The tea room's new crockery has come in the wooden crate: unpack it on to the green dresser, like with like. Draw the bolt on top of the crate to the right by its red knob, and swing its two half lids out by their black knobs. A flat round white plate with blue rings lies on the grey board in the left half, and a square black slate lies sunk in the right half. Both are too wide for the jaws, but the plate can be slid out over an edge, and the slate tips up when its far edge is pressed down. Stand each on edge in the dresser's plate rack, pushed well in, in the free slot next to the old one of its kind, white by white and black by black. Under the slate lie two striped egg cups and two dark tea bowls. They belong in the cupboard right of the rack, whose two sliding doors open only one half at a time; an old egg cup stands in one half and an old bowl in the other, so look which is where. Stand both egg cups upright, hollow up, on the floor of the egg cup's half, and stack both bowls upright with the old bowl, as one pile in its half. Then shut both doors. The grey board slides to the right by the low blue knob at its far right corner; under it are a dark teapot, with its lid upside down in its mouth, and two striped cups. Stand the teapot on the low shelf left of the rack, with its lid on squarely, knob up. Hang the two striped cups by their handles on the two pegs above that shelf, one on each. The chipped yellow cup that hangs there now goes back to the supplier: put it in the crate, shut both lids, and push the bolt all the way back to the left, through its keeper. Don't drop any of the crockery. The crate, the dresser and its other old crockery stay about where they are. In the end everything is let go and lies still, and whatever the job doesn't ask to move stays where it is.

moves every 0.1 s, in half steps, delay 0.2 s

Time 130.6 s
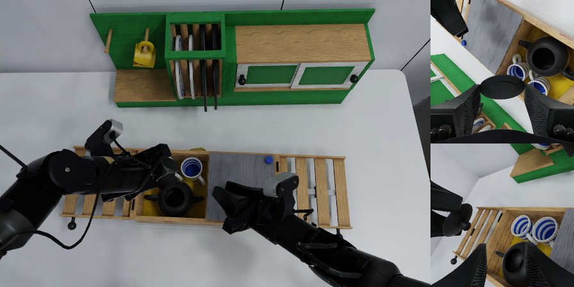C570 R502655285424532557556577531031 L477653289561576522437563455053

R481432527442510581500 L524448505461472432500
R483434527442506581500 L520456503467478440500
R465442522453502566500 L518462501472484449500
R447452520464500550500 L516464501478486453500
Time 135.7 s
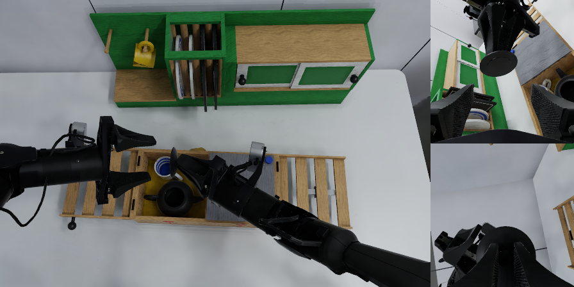C570 R484646293417517553509598484012 L470645291586545521473578444070

R484518493549482428490 L455534486578560540500
R482524491552474418490 L453532488578564540500
R482528491552470414490 L453534488576566538500
R484530489550462416490 L453536488572570537500
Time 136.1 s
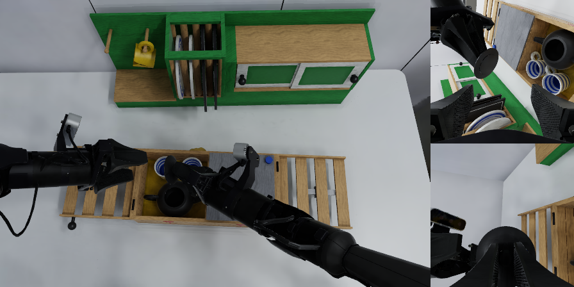C570 R482651291421536550546588508012 L463650289581555517445583493070

R484530489546456416490 L453536488570572537500
R484536489540450418490 L453536488568574535500
R485542487538444416490 L453534488567576533500
R487546485532438419490 L453534488563578531500
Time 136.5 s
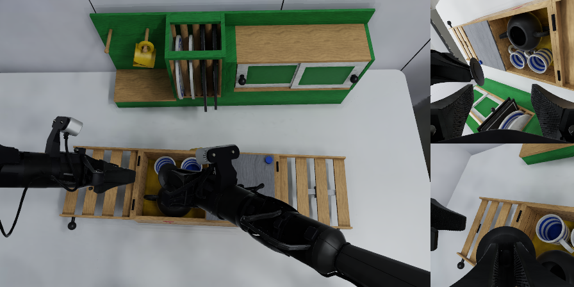C570 R479656290432559545574554540012 L455656287575565512438563547070

R489546485528432421490 L453534488561582529500
R489554485519432429490 L455534488555580527500
R489562485513434437490 L455532488551580524500
R492568490508452456490 L460528488541568520500
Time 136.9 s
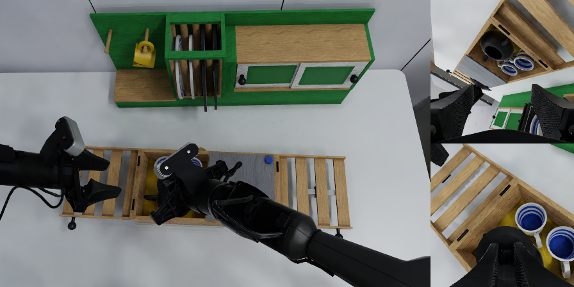C570 R476664287449579533568513572012 L448661286567574505460530586070

R496570492503472476490 L466524490533558516500
R498558498502488492490 L470520491525550513500
R496544502 L472518491523548513500
R496524502 L480514493514532509500
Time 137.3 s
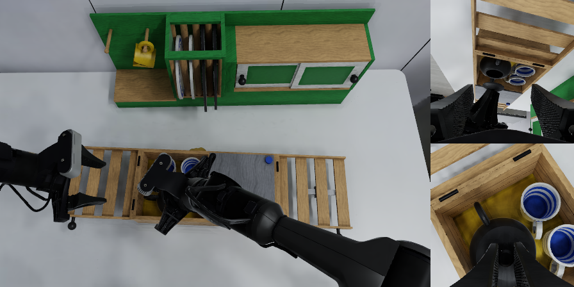C570 R475676286459588525553500585012 L442664286561579500490507599070

R498510502 L488508493506518504500
L492506496500508502500
L494504498
L494504498
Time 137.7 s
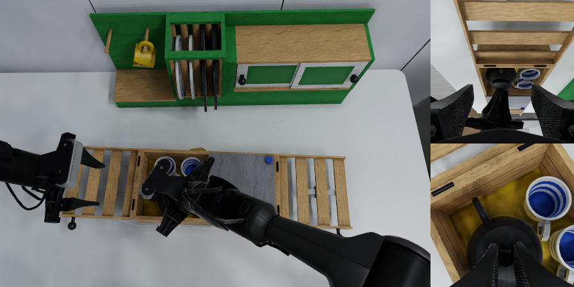C570 R474680286458587525552500585012 L441666285558581498502500600070

L494504498
L496502496
L496502498
hold
